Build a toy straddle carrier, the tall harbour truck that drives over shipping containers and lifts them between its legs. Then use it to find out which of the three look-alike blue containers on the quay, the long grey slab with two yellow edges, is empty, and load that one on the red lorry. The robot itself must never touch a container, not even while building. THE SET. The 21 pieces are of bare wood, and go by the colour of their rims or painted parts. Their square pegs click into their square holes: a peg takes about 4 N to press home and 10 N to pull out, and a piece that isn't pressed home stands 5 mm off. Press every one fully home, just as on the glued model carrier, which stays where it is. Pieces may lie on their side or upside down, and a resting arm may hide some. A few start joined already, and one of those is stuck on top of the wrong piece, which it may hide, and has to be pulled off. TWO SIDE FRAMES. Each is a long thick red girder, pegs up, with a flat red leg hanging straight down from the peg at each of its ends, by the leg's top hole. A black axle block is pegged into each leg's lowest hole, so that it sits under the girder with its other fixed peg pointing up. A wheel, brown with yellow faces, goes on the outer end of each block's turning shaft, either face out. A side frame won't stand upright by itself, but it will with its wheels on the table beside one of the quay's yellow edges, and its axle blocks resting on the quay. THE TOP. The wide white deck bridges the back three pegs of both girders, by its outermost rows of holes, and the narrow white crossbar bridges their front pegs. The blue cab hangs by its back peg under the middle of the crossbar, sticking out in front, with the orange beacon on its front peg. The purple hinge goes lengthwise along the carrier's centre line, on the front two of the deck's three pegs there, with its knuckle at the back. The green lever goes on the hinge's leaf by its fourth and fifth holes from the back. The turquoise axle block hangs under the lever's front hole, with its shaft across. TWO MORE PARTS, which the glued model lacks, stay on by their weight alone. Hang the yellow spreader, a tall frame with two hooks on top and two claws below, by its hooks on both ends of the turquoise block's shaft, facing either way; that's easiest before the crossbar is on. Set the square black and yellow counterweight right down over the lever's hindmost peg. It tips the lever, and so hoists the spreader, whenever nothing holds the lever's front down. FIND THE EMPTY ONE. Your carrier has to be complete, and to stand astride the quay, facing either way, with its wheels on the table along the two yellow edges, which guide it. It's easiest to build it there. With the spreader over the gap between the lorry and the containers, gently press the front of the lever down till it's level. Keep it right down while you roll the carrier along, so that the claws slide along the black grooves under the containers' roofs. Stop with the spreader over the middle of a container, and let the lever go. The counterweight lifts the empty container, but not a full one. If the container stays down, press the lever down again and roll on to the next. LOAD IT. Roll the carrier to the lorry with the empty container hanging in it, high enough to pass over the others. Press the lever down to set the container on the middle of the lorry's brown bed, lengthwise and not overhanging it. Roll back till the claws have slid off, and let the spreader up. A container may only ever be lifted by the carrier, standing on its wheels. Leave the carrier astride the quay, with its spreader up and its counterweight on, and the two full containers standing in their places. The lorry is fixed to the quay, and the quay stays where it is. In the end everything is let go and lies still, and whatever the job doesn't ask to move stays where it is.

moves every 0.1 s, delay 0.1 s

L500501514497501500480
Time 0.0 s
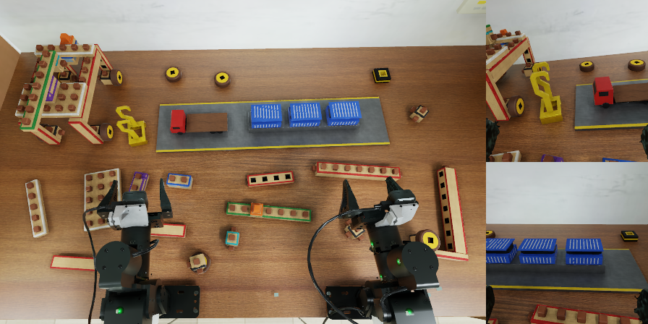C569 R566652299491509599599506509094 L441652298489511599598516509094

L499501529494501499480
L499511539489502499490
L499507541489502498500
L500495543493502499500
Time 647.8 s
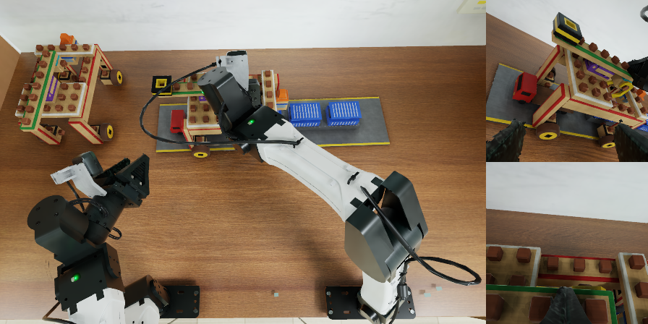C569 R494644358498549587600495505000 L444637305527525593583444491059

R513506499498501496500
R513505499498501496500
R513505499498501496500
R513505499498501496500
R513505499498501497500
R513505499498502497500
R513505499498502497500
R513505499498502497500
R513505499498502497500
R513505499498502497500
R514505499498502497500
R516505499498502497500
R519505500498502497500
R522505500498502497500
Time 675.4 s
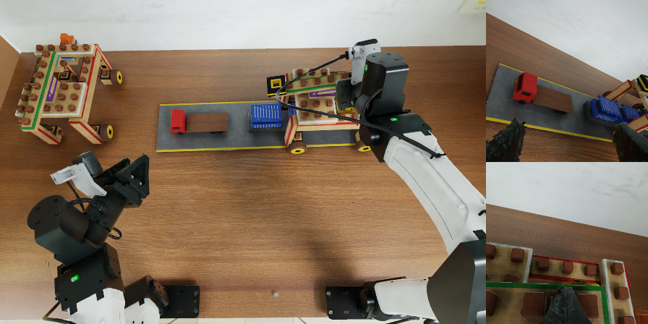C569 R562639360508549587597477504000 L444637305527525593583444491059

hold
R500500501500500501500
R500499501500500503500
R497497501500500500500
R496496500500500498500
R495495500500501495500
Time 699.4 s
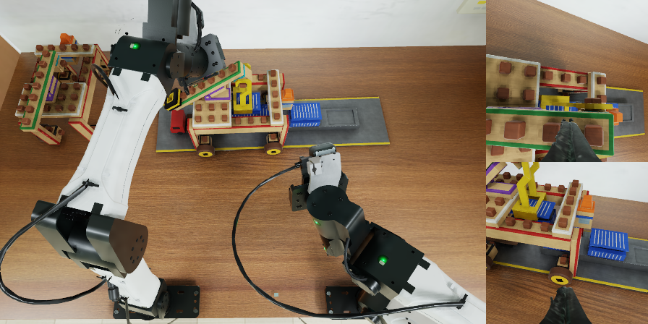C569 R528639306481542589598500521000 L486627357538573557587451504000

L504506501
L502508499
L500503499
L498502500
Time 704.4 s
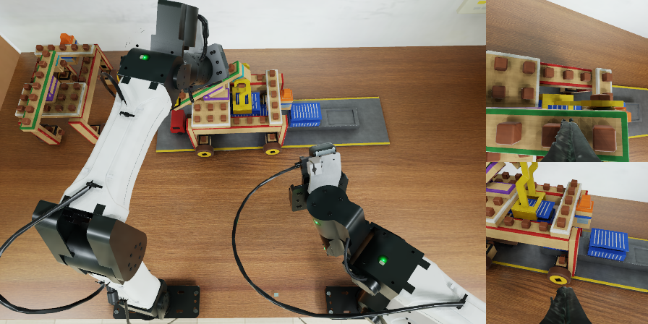C569 R528639306481542589598500521000 L486631356537573558588453503000

L479506502
L480506502
L483506501
L485507501
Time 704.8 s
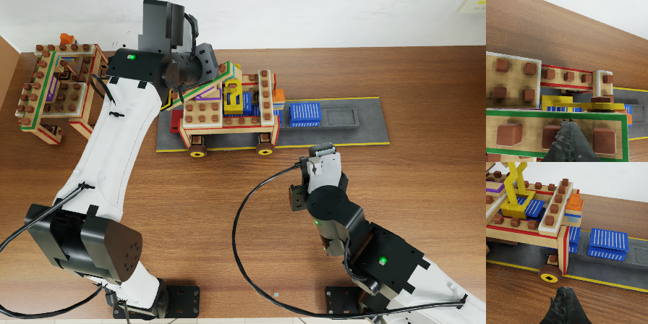C569 R528639306481542589598500521000 L482631356537573558588453503000

L487507500
L489507501
L490507501
L491507501
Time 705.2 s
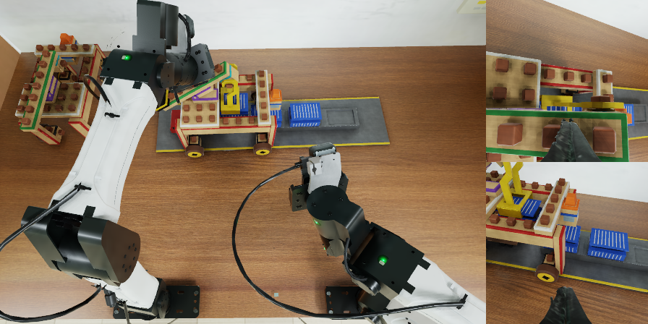C569 R528639306481542589598500521000 L480631356537572558588453503000

L491507501
L491507502
L491507502
L492507502
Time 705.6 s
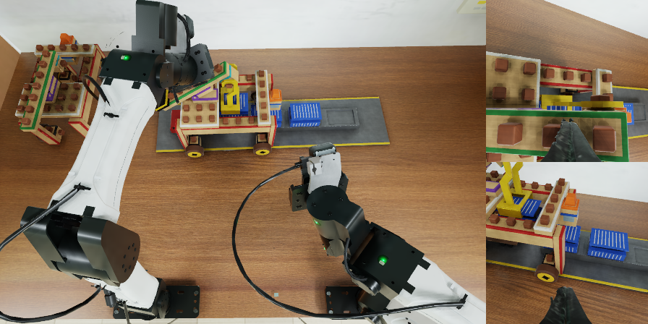C569 R528639306481542589598500521000 L480631356538572558588453502000

L493506502
L496506501
L498505501
L500504501
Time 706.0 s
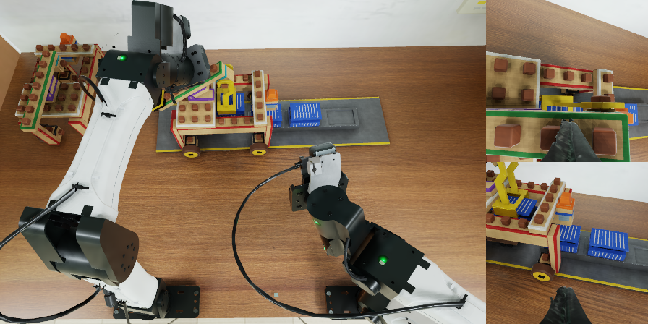C569 R528639306481542589598500521000 L478632356537573558589454502000

L500504501
L500504501
L500504501
L500503501
L500503501
L500503501
L500503501
L500503501
L500503501
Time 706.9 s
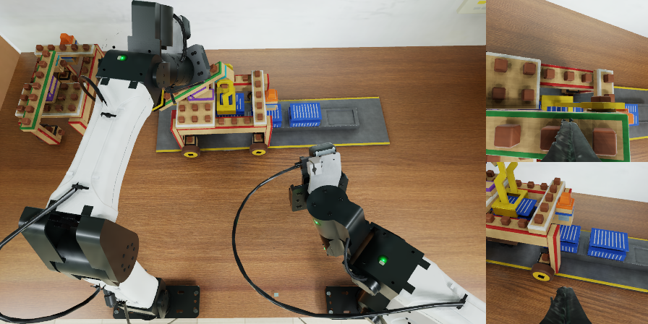C569 R528639306481542589598500521000 L478632356536573558589454503000

L501503500
L503501500
L503501500
L503501500
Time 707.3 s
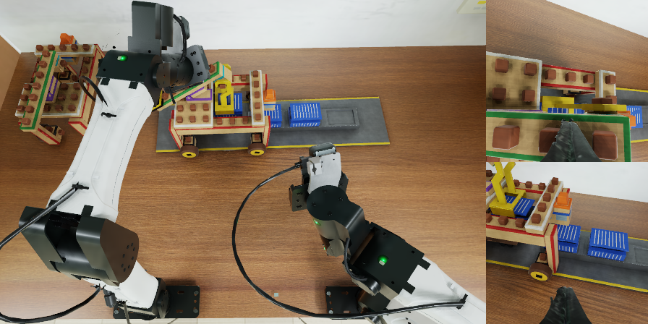C569 R528639306481542589598500521000 L477632356534573558589455504000

L505502500
L507503501499500500500
L504504501499500501500
L502504501499500503500
L500505502499500504500
L498506502499500505500
L495507501499500507500
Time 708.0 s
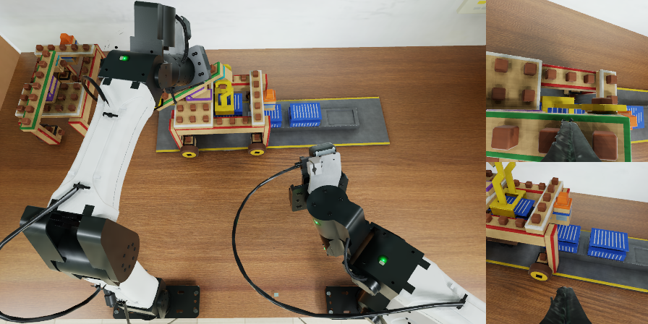C569 R528639306481542589598500521000 L477633356533574559590456504000

L492509501499500508500
L487511502499499510500
L483512502499498511500
L481514502498498512500
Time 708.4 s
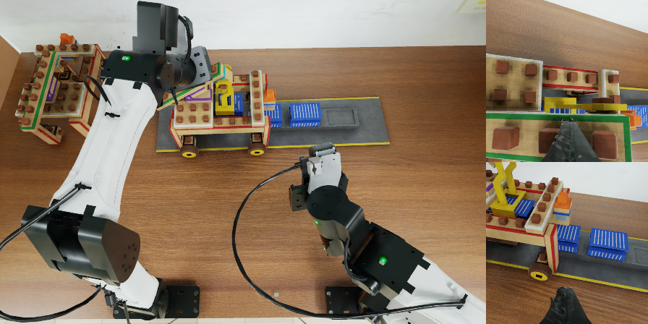C569 R528639306481542589598500521000 L477633356531574559592460502000

L478515501498498512500
L477515502498498511500
L477516501497498510500
L476516501497498509500
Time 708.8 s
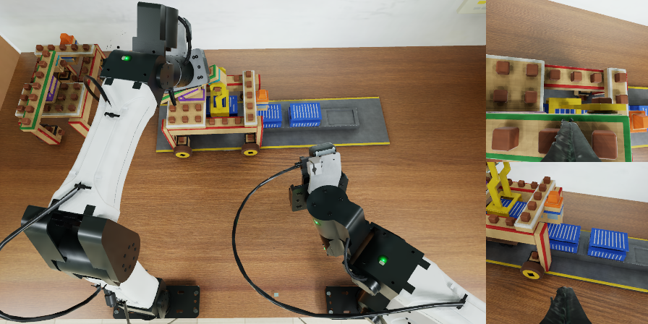C569 R528639306481542589598500521000 L474634356525577559595468502000

L475516500497498508500
L474515500497498507500
L474514500497497506500
L476511500498497505500
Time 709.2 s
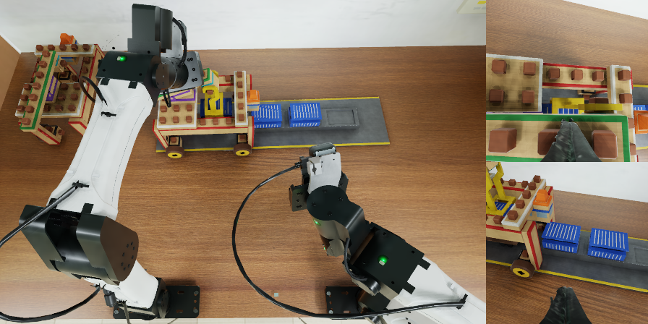C569 R528639306481542589598500521000 L470636356522578558596472502000

L478509499498498504500
L480507499498498503500
L483504499499499503500
L487503500
